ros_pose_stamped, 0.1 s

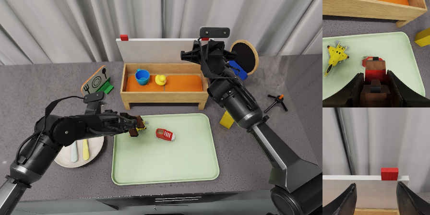R 499 -138 296, 97 6 -25, 5 -100 -5, 44. L 281 91 192, 45 -53 -72, -24 -84 48, 24. Camera 4 -2 722, 53 0 -85, -2 -100 -1
right_pose: {position: {x: 0.4991, y: -0.1385, z: 0.2965}, orientation: {x: -0.791, y: -0.004, z: -0.610, w: 0.033}}
right_gripper: {position: 0.0437}
left_pose: {position: {x: 0.2810, y: 0.0906, z: 0.1922}, orientation: {x: 0.925, y: -0.054, z: 0.257, w: 0.274}}
left_gripper: {position: 0.0239}

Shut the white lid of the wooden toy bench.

right_pose: {position: {x: 0.5028, y: -0.1541, z: 0.2960}, orientation: {x: -0.792, y: 0.007, z: -0.610, w: -0.005}}
right_gripper: {position: 0.0444}
left_pose: {position: {x: 0.2809, y: 0.0905, z: 0.1921}, orientation: {x: 0.925, y: -0.053, z: 0.258, w: 0.274}}
left_gripper: {position: 0.0178}
